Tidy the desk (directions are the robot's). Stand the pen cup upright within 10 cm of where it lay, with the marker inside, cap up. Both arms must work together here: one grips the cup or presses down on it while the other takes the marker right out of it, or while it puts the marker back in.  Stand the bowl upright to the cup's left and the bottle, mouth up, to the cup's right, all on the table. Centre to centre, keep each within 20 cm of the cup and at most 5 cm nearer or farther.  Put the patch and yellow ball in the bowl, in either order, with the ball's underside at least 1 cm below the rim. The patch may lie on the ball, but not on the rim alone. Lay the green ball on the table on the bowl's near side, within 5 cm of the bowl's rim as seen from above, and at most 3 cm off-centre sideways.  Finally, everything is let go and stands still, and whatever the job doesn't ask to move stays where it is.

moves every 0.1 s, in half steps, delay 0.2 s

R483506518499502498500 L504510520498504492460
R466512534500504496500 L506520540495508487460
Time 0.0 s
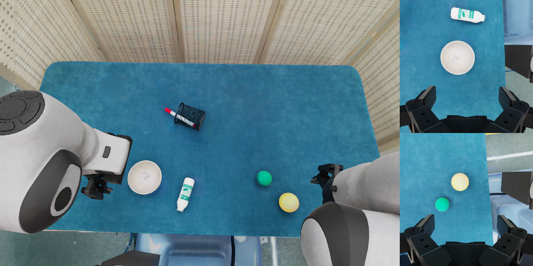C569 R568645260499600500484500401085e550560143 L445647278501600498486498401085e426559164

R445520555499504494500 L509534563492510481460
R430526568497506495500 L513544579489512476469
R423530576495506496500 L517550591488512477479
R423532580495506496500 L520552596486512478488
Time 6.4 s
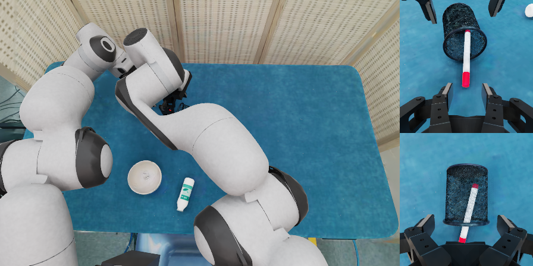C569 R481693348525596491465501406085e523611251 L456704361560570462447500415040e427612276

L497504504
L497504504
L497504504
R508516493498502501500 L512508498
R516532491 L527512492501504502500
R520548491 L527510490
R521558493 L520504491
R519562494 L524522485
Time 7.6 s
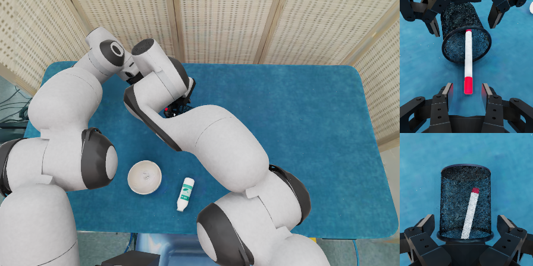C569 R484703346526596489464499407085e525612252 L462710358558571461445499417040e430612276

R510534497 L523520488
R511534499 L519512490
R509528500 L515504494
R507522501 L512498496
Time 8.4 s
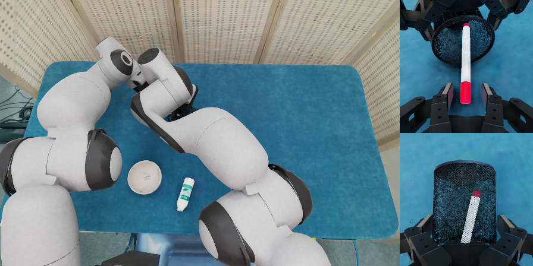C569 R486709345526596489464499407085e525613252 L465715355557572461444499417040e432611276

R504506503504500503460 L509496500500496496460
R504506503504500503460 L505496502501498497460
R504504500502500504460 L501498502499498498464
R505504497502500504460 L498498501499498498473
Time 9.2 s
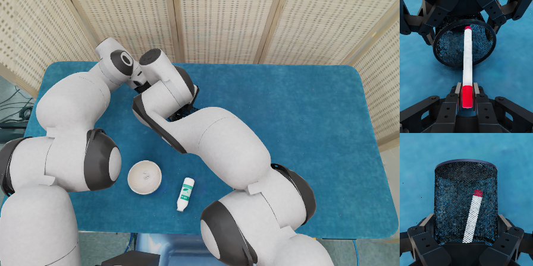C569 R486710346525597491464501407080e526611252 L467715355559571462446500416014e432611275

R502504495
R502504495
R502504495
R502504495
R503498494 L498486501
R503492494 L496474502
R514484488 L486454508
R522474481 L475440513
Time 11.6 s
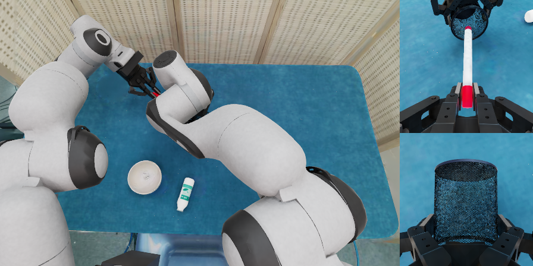C569 R498702337526596490464500407080e534592247 L457697363562570464447503415014e426609275

R492474507 L492506502496502505490
R492480507 L494504506
R495488503 L495502507
R496496502 L497500506
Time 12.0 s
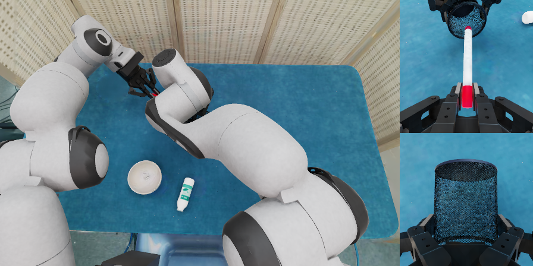C569 R498699338525596491464501407080e535592246 L456697362560570462446500416014e426610275

R498502501 L497498504
R497504504
R498504505
R498504505
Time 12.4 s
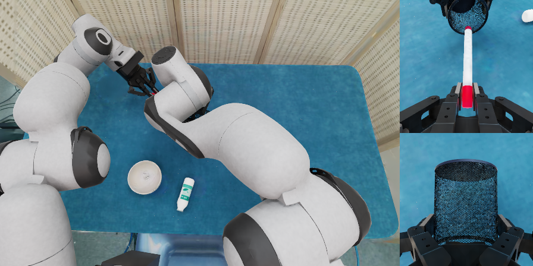C569 R497698337525596491464500407080e535591246 L455697363560571462446500416014e426612275

R498506505
R498506505
R498508505
R497506504
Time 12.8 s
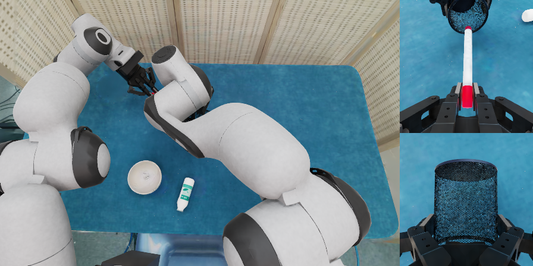C569 R497698338525596491464500407080e535591246 L455697363560571462446500416014e426612276

R499504503
hold
hold
hold
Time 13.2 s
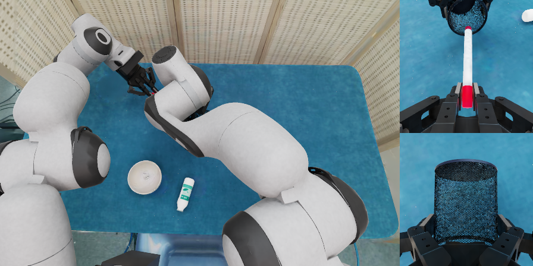C569 R497699338524596490464500407080e534592246 L455697363560571462446500416014e426612275

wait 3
R498500496504498516490 L501474497507502512490
R496500497507496530490 L502450499515502524490
R494498494510494544490 L505426497523500533490
R502494483513494550490 L509410495525500539490
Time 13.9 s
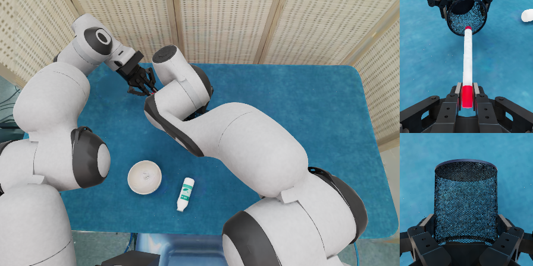C569 R495699339520598491465499406080e536591246 L455697363557573462445499416014e427608274

R504488470514494551490 L510404485526498540490
R501484461515492553490 L508410477526498540490
R497480452514492551490 L511420467526496540490
R495478448516492550490 L514428458526496540490
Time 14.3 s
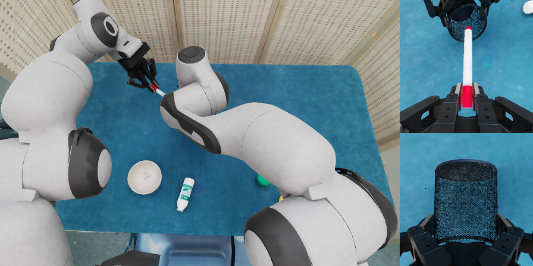C569 R494700341493600497468495405080e545587245 L457683364542587472444500417014e434593267

R492476447516492550490 L520432448526496540490
R492474447516494550490 L522434440527496538490
R493476449516494550490 L526434434527498538490
R494478451517494548490 L528436430527498538490
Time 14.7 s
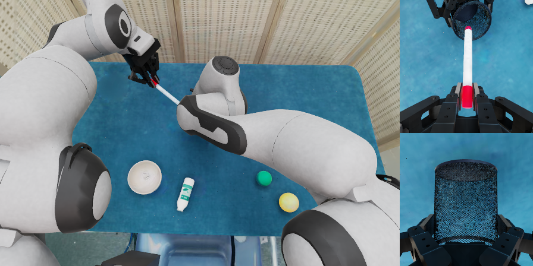C569 R491698338466594502474492404080e556583243 L460673361523596484445499417014e441578256

R494484451517494548490 L531438426527498538490
R490492456518494550490 L534442425529498537490
R485500460517494552490 L536446424528498535490
R484504466517496552490 L538450423530498534490
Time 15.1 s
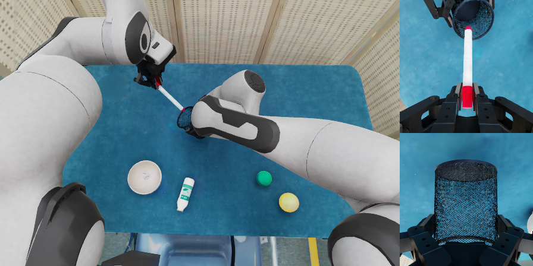C569 R489694332443582505480492402080e570584241 L464663353502600495445497417014e445567242

R482504471516496555490 L539454424530498534490
R479502475517498557490 L541458428530498534490
R478496480517498557490 L544462431529500532490
R478490485516498559490 L546466434531500531490
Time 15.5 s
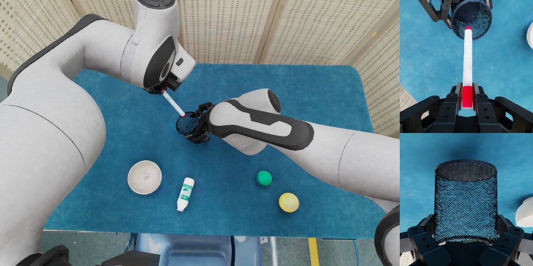C569 R488695328425565507486494401080e587594242 L470656343482598508445497416014e445560229

R480484488516498559490 L536476449523502522490
R482480492517498561490 L525486457515500510490
R485494494512500548490 L510524472506500503490
R488508499509502534490 L499556485
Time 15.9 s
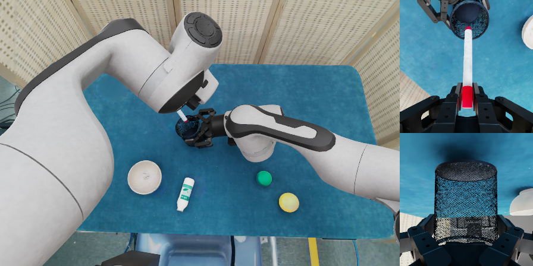C569 R486697326411544508490497401080e601611242 L476651335469593519445499416014e445557222

R490506503506502519490 L500558491
R488502504506500511490 L507576496
R492500502505500504490 L512586501
R496502500 L515592503
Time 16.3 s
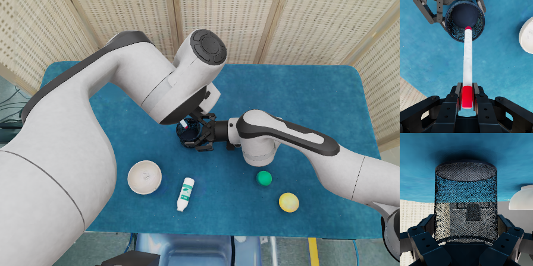C569 R485700326406532509489498401080e607624241 L475658332467593518446498416014e445557221

R495502498 L522598502
R495504498 L523594501
R495506496 L525584500
R495506496 L523564501
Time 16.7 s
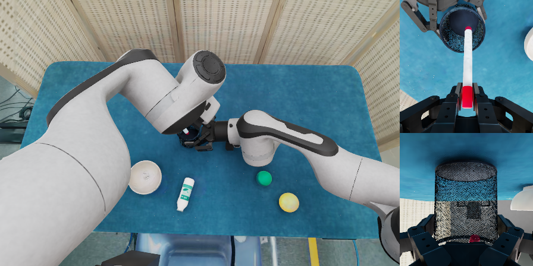C569 R485700326405531510489498401080e607626241 L476671331467593518446498416014e447558225

R495504496 L526552502505502497490
R495502496 L524542503505502497490
R495500498 L523536501505502497490
R496500497 L523534501
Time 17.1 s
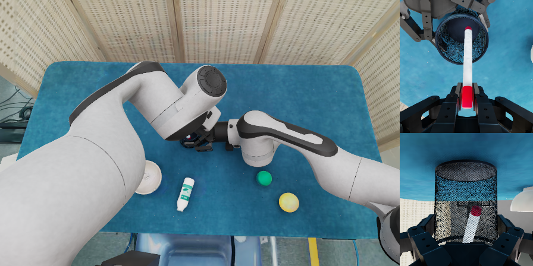C569 R485701326405530510489498401080e607626241 L477679331467593519446498416014e450560228

R496500497 L523532501
R496500497 L522526502
L520524503
L519526501
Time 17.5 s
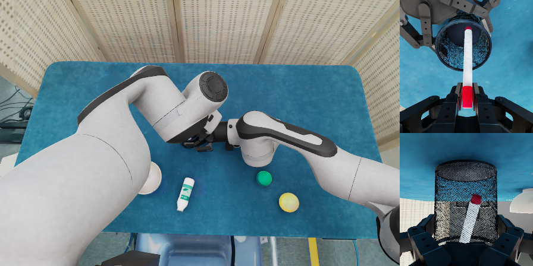C569 R485701326405531509490500400080e607627241 L478682330467592519446498416014e451561229

L521528500
L519524501
L519520501503502496530
L520514503503502496530
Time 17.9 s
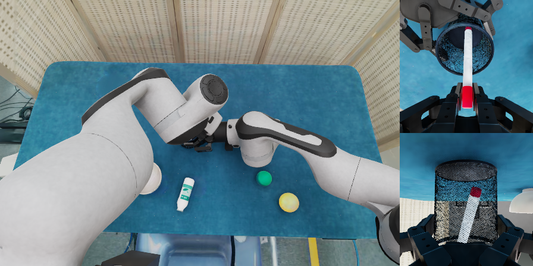C569 R484701326405531509490500400080e607627242 L479684330467592519446498416014e452562230

L518512504503502496529
L518510504503502496520
L518510504503502496511
L515510503
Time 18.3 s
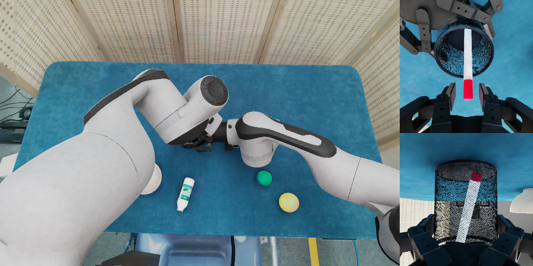C569 R484701326405531510490500401080e607627242 L479685330467592519446498416042e452562231

L510508501
L504506503
hold
L496498505
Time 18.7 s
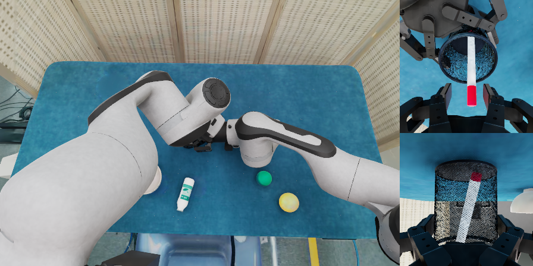C569 R484701326405531510489500401080e607627242 L481686330468593520445499416044e453562231

L497496504
L499496503
L500496500
R502498499498500501514
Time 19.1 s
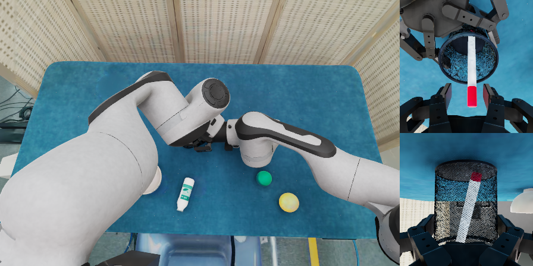C569 R484701326405531510489500401080e607627242 L481686330468593520446500416044e453563231

R502498499498500501505
R502498499500500500505
hold
hold
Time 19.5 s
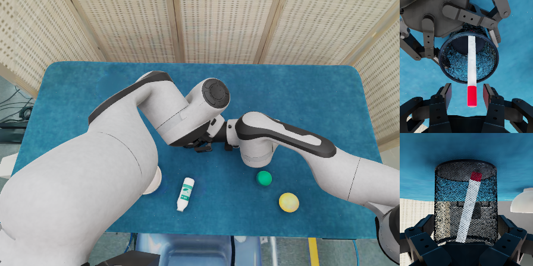C569 R484701326405531510489499401085e607627241 L481686330469593520445500416044e453562231

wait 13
L499478498
L499454498
R508498498 L499430489504512503516
R515496499 L501412481508524502516
R528492496 L504424452511538503512
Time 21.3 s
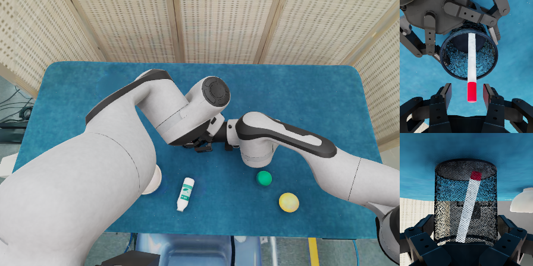C569 R484701326405531510489500401085e608627241 L481682331468592521445500416048e451561229

R537488493 L502444419512544505500
R552482490 L502474394511548503500
R563476486 L504496382510550501500
R554478487 L505508400508540498500
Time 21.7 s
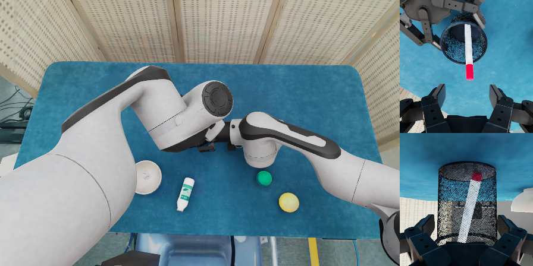C569 R489700326406531512488500401085e610626239 L481671326469589533431503428060e445556219

R557468483494496494500 L506514401508538498500
R556458481493498488500 L508518402511538499500
R547458481491498487500 L509516416508532498500
R528448476485500476460 L511522407508534498500
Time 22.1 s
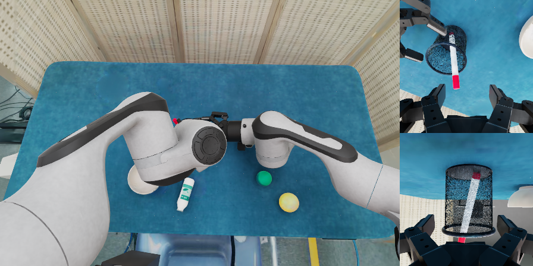C569 R498697326406531512487500401085e613621235 L480672313474586543417503444060e437553209

R509440470480502468460 L509524404510538497500
R497446470480504468460 L509522416509534495500
R482448467479506461466 L507528408507534496500
R472454465479510457475 L506530406508536498500
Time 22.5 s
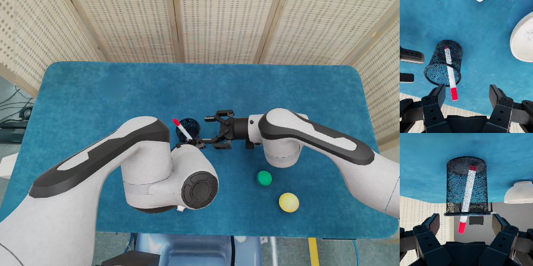C569 R501689324409540511487497401063e612608231 L481675302481583552408504460060e433552202

R472466470482510462484 L507526417507532496500
R460470467480510459493 L507532412507534496500
R454474466479512457500 L508536409507536496500
R458478473482512462500 L506532419505530497500
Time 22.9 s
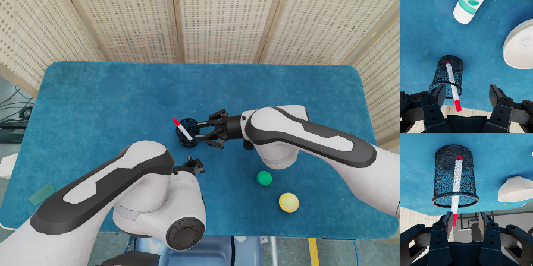C569 R496682319417555509484491402038e603591230 L482679291489580559403504476060e429552197

R451478472484514458500 L508540414505532497500
R445478470483514457500 L509544411506536499500
R455484476486514462500 L508540423504532498500
R448488476485514460500 L509550420504534498500
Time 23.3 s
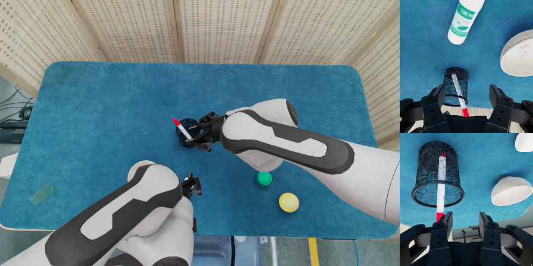C569 R488679314427569506478485403038e588578228 L482684281498576565400503494060e428552193

R445488473483514457500 L513556418504538498500
R455488479485512465500 L514548429504532498500
R443486479485512460500 L512564434503534501500
R434484479484512458500 L511580444506538503500
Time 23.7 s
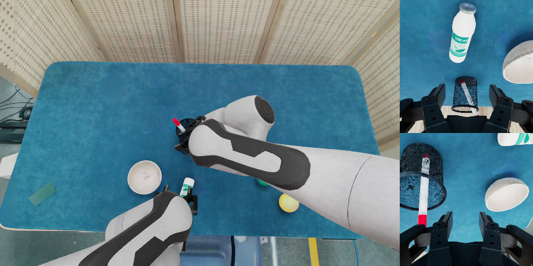C569 R480680308441581503471482406038e571569225 L482690272510572568401502513060e429552194

R448484487487510468500 L509570459502528504500
R437488484486510466500 L506560465497516504500
R436496482484512463500 L507542476493506504500
R450498491486510469500 L507526483494502501500
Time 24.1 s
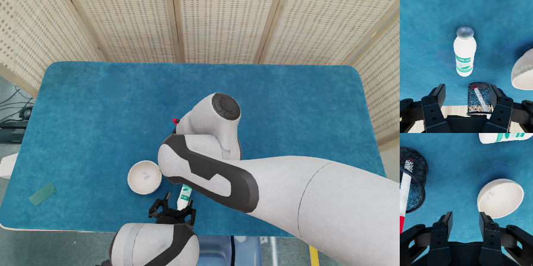C569 R472681303456590500464482408038e557565223 L483697267520569570404500527060e432552197

R445504491487510471500 L507520487494502501500
R451510494487510473500 L507518487494502501500
R452516496486512474500 L505518488494502501500
R457514501488510482500 L504514491
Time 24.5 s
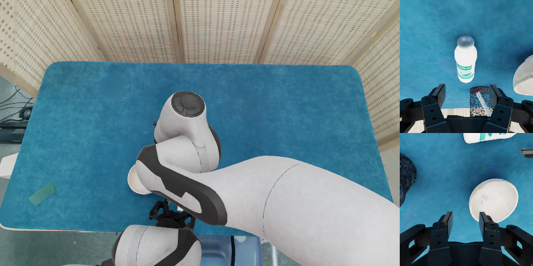C569 R466683300472596495458483411038e549565224 L483698266520569570404499529060e434552200

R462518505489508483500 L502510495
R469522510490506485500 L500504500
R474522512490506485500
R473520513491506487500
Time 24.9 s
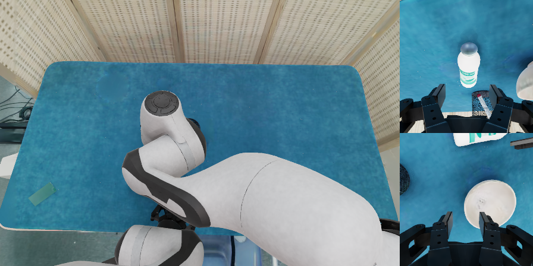C569 R463686298481598492454484413038e544568226 L484700264520570568404499529060e436552201

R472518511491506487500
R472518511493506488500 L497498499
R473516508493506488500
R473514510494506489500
